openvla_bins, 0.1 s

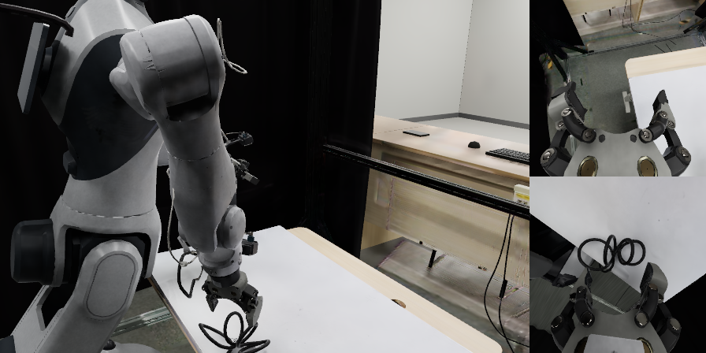R -60 281 939, 12 80 58, 94 10 -33, 90. L -42 2 1586, 77 46 44, 34 28 -90, 121. Camera 646, 0 -96 -29

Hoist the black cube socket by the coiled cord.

129 137 135 128 128 128 184 128 128 128 128 128 128 255
